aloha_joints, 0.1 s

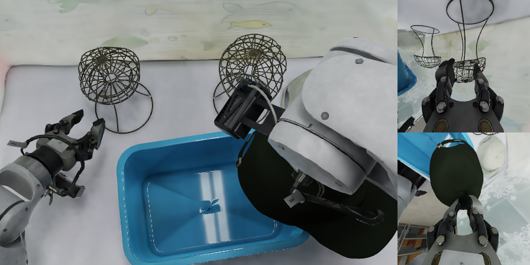R joints 70 -78 -49 -105 45 2 69, 375 -132 386, 13 -19 -97, 80 -57 21, 17. L joints 82 -74 -94 -95 -112 34 33, 513 239 149, 75 -47 -46, 52 85 -3, 40. Camera 239 29 919, 30 -1 -95, -2 -100 0
[1.423, -1.298, -1.646, -1.651, -1.956, 0.597, 0.581, 0.33, 1.230, -1.367, -0.862, -1.824, 0.792, 0.033, 1.196, 0.14]

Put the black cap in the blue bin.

[1.423, -1.298, -1.646, -1.651, -1.956, 0.597, 0.581, 0.33, 1.216, -1.407, -0.809, -1.807, 0.781, -0.011, 1.191, 0.00]
